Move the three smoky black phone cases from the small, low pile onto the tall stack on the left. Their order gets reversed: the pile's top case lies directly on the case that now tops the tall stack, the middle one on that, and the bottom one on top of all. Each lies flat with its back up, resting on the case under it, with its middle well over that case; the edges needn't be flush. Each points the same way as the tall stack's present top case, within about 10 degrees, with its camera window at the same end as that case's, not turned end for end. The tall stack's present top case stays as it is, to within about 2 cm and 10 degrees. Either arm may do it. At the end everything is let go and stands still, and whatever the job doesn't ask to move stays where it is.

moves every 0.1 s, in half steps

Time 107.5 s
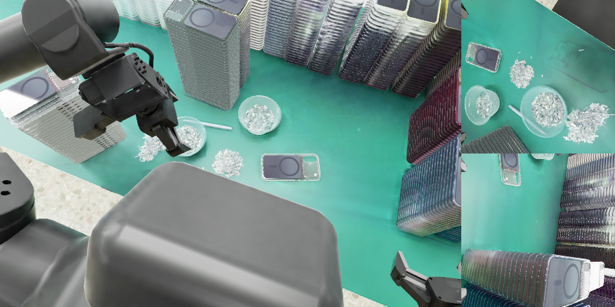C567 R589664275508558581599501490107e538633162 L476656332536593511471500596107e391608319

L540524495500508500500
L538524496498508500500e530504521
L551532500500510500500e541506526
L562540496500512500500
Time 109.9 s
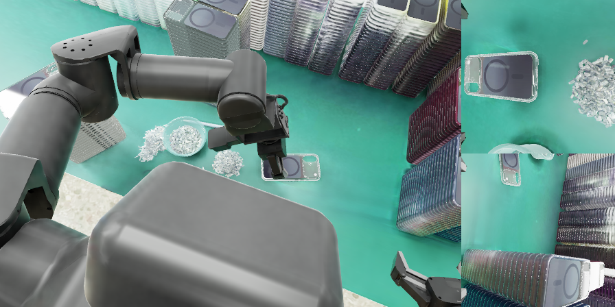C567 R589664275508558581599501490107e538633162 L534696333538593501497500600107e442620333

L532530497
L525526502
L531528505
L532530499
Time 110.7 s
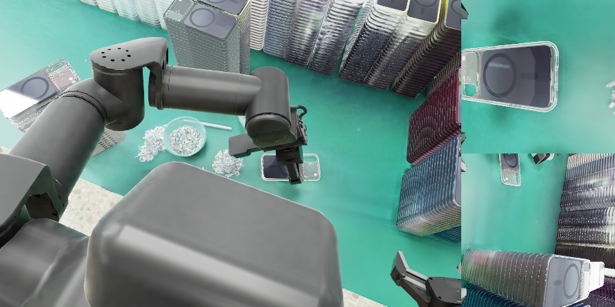C567 R589664275508558581599501490107e538633162 L543705333538593501497500600107e454622331

L510514498
L508512499
L506512497
L506514497
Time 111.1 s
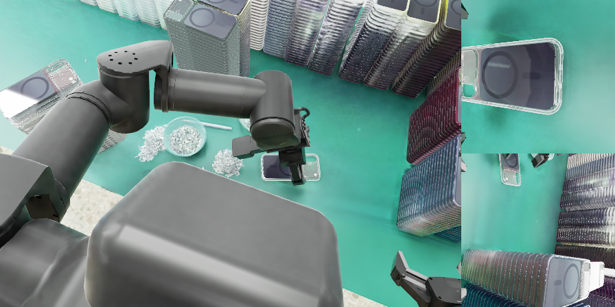C567 R589664275508558581599501490107e538633162 L545707333537593501497500600107e456623330

L504514497
L502512498
L502508498
L502504498
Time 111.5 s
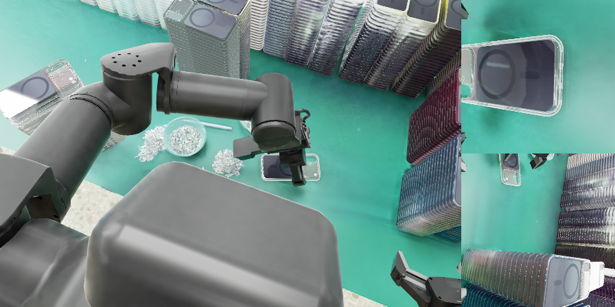C567 R589664275508558581599501490107e538633162 L546709334537593501497500600107e457624329

hold
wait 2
L498514498500502500500
L497526496500504500500
L495528497
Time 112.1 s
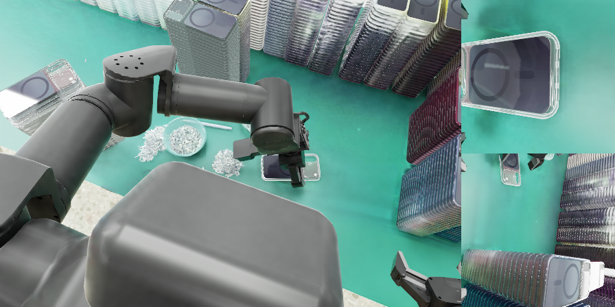C567 R589664275508558581599501490107e538633162 L546712333538593500499500600106e457624329

L497520496
L500512498500502500489
L500510498500502500489
L500506500500500500460
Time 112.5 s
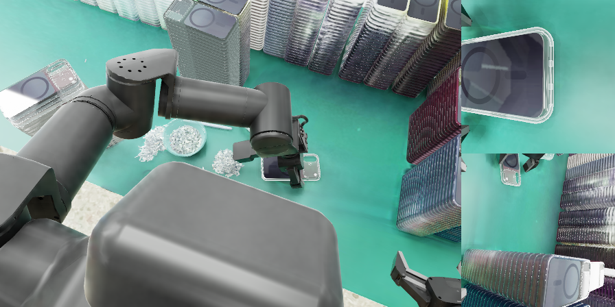C567 R589664275508558581599501490107e538633162 L546715333537593500500500600093e457625328

L498502500500500500464
L500500500500500500474
L500500500500500500487
L500496498500500500487
L500492498500500500487
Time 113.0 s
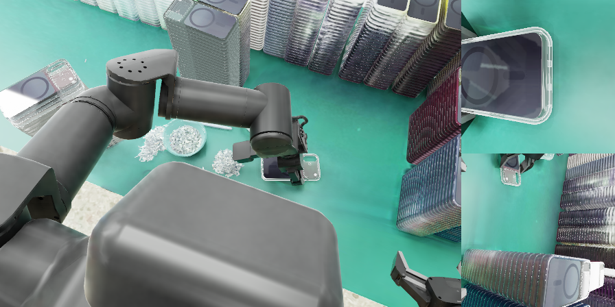C567 R589664275508558581599501490107e538633162 L546715333537593500500500600075e457625328

L497480494
L495468495
L483452493
L470442491
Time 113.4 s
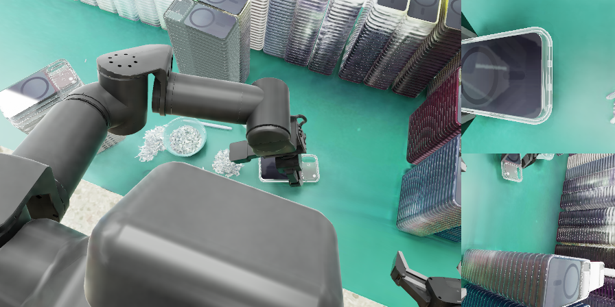C567 R589664275508558581599501490107e538633162 L543709330537593500500500600075e454624330

L473452494
L481466497
L490482500
L496490503
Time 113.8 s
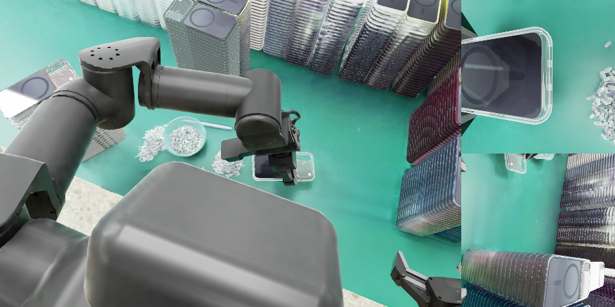C567 R589664275508558581599501490107e538633162 L539703329537593500500500600075e449622331

L501494504
L501496504
L501496504
L501496504
L501496504
L500496502
hold
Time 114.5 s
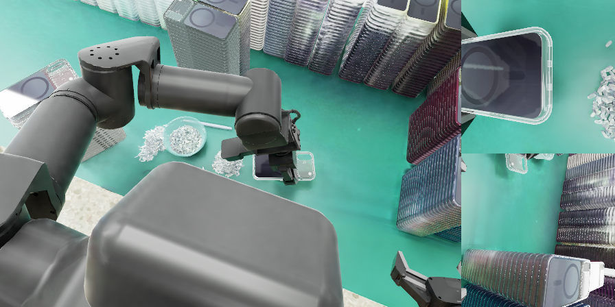C567 R589664275508558581599501490107e538633162 L539703329537593500500500600075e448622332

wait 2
L481484497
L466468493
L444450491
L431440487
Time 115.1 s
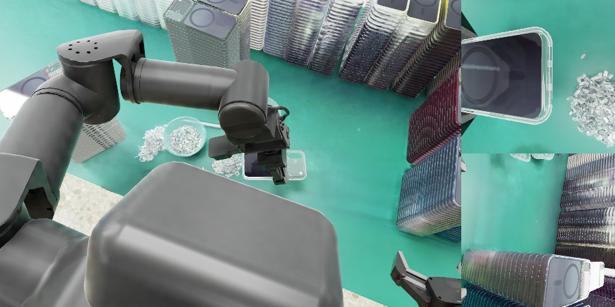C567 R589664275508558581599501490107e538633162 L530696327537593500500500600075e440620333

L417436490
L413434488
L407436491
L407438491
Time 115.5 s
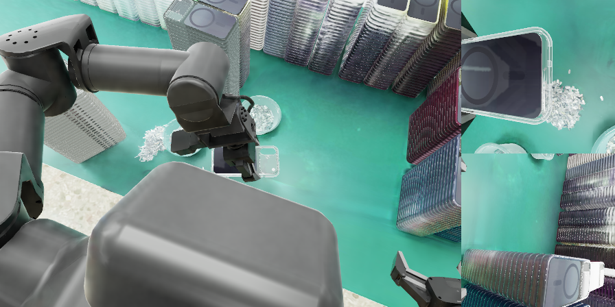C567 R589664275508558581599501490107e538633162 L512683325537593499500501600075e422614333

L405440492e403446488
L405440492e403442480
L416450494
L430460494
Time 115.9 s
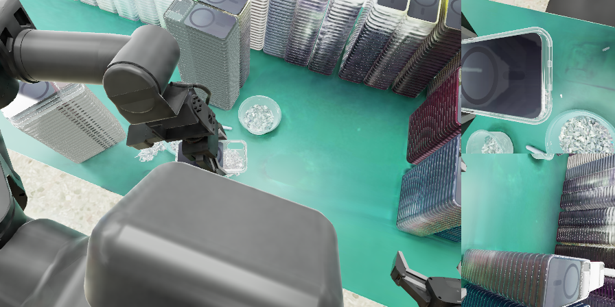C567 R589664275508558581599501490107e538633162 L494672323537593500500500600075e404605329

L438464494
L461476496
L461476498502496500490
L446470495500494500490
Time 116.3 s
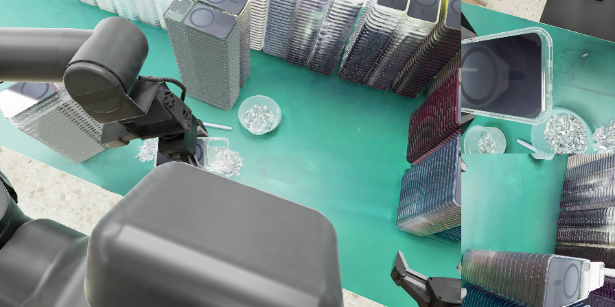C567 R589664275508558581599501490107e538633162 L486668322537593500499500600075e395601325

L437464497500492500490
L461476498
L462476500502494500490
L447470499500490500490
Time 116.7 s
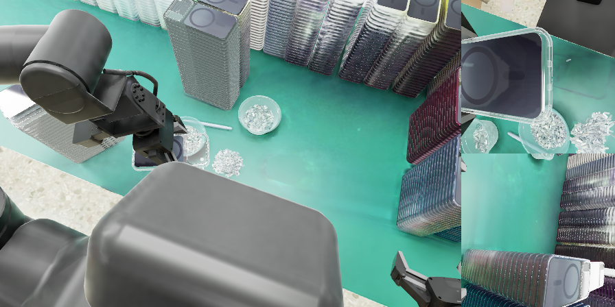C567 R589664275508558581599501490107e538633162 L474661321537593502493501600075e384596316

L435464501502488500490
L460476501502492500490
L460476503502490500490
L447470501500488500490
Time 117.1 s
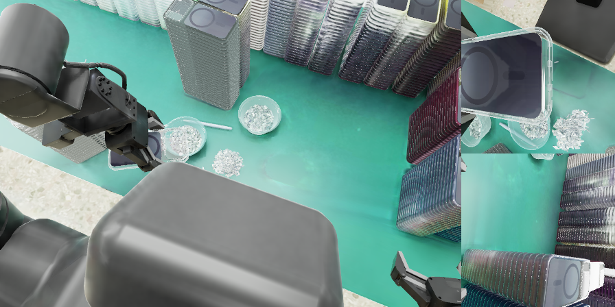C567 R589664275508558581599501490107e538633162 L464656321537593505486501599075e376591305

L436464503502484500490
L458478505502490500490
L459478507502490500490
L446470507500486500490
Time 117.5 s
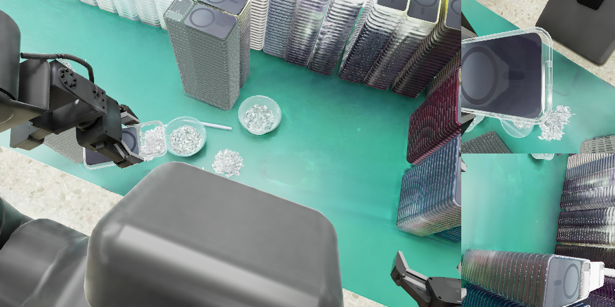C567 R589664275508558581599501490107e538633162 L455651321537593507479501598075e369587294

L435464511502482502490
L461476509502490500490
L461476509502490500490
L447470511502486500490
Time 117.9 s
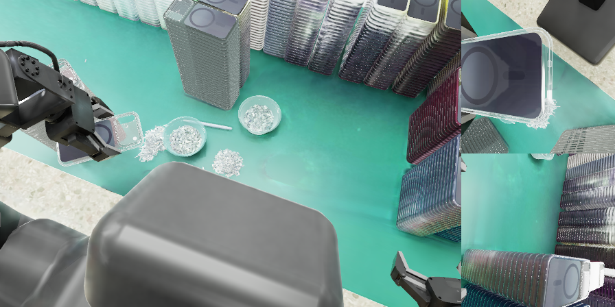C567 R589664275508558581599501490107e538633162 L443645323536593511469501595075e365585280

L436464517502482500490
L461478511502488500490e495474448
L460478517502488500490e498466454
L445474521498486502490
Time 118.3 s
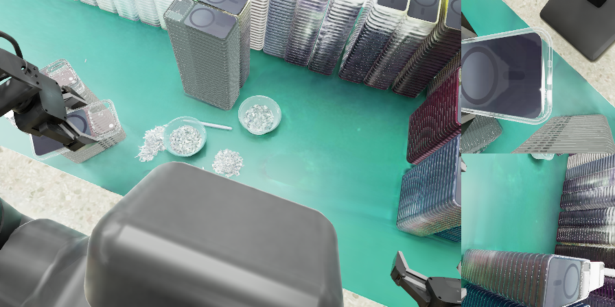C567 R589664275508558581599501490107e538633162 L435640325535593514462500592075e364582269

L438468529500482502490
L463480518500488500490e504470465
L466482526500490500490e506464477
L456480538498488500490
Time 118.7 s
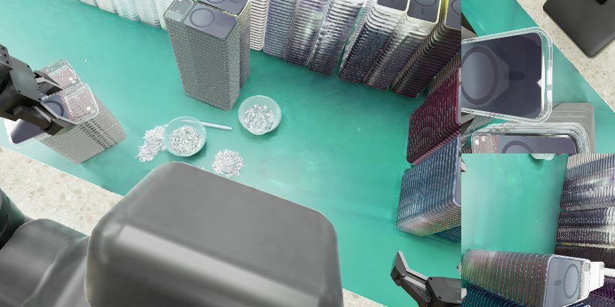C567 R589664275508558581599501490107e538633162 L425634331533593518453500588075e364576263

L447476549500484500490
L469486532500490500490
L471494535500492500490e505476507
L466498550500490500490e507472517
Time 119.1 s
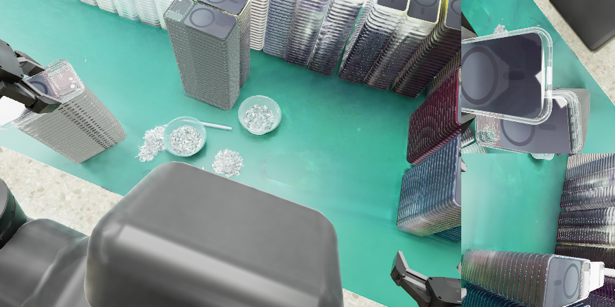C567 R589664275508558581599501490107e538633162 L417631340532593521446500584075e365574264

L455500558498486500490
L474502537498492500490
L482516527500494500490
L482526527
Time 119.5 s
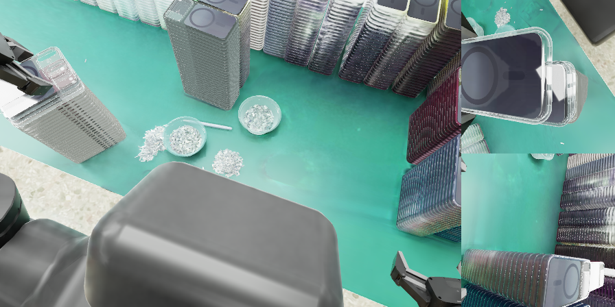C567 R589664275508558581599501490107e538633162 L412632348530593523441499581075e365572267

L482532523498496500490
L491520510
L495520507
L495524507
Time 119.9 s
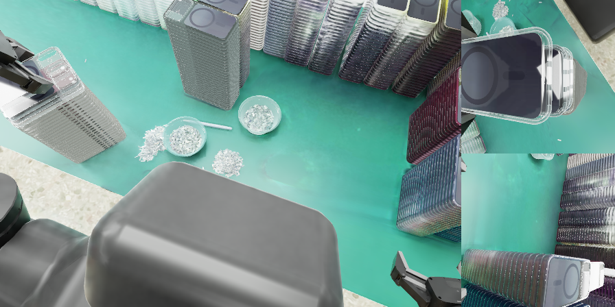C567 R589664275508558581599501490107e538633162 L410636350530593523440499580075e365573269

L497526505498498500490
L496520503
L500516500e502490502
L498516500e502490500
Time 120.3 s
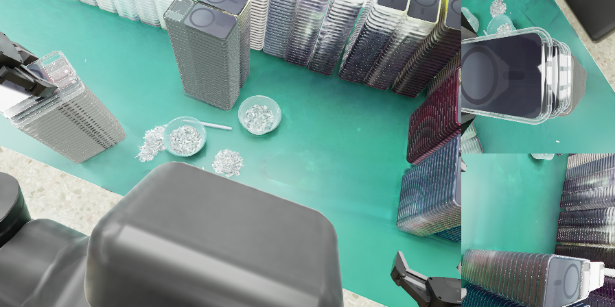C567 R589664275508558581599501490107e538633162 L410639351530593523439499579075e365573270

L496516499
L496512501
L498512500
L498512500
